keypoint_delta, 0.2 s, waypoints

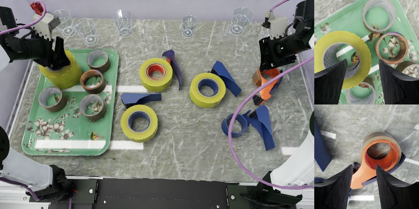R 376 621 415, -12 92 38, 96 1 29, 39. L -337 582 430, 37 71 60, 86 -3 -50, 55. Camera 731, -1 92 40, 100 2 0

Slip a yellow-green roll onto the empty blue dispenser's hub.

R500500500504500501495500499 L503523503496498510503494505
